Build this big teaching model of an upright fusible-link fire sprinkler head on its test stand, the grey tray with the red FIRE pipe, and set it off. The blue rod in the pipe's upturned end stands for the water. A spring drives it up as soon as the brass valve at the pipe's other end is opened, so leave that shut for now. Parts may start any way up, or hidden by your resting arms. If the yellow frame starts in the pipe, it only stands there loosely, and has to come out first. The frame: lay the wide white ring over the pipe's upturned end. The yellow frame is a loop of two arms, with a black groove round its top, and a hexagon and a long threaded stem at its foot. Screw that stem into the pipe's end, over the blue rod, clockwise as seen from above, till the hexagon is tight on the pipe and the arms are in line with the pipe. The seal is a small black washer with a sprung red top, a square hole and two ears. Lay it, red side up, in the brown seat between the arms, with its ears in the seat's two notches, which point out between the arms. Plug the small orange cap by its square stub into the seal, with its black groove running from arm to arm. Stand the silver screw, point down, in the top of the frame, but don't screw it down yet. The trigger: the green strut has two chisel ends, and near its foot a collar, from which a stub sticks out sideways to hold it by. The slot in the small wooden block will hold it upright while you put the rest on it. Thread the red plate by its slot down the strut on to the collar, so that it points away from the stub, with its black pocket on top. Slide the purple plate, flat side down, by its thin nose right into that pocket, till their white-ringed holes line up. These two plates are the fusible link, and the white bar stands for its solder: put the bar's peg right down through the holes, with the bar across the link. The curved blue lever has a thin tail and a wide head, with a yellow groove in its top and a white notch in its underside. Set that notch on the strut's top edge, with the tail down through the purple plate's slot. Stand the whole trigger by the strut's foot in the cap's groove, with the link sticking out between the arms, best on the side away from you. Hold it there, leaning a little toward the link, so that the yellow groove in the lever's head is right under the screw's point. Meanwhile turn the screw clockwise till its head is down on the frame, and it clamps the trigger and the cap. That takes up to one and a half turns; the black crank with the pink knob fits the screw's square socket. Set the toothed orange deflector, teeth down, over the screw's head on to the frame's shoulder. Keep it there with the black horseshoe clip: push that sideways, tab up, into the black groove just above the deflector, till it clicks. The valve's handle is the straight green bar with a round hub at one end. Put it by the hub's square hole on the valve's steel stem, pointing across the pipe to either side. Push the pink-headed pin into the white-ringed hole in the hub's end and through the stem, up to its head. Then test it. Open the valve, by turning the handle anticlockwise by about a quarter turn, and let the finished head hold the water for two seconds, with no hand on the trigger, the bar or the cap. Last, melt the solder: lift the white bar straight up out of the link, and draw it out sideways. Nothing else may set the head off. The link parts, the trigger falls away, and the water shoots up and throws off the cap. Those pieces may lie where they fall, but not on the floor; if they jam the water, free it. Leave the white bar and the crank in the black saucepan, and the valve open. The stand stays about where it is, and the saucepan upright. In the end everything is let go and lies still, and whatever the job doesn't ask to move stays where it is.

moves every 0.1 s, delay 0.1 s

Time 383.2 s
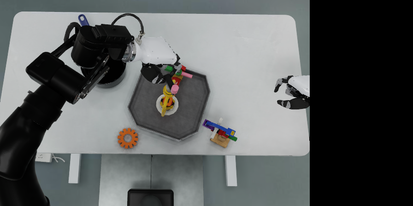C576 R594710308430570489483499599027e615664219 L508675309534577446583502555015e434623258

L503526498
L500519498
L501505498
hold
L502499500
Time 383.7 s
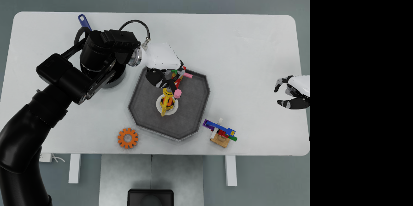C576 R594710308430570489483499599027e615664219 L508682309533576445583503555015e434627260

L502499500
L502499499
L502499498
L502499499
L502498500
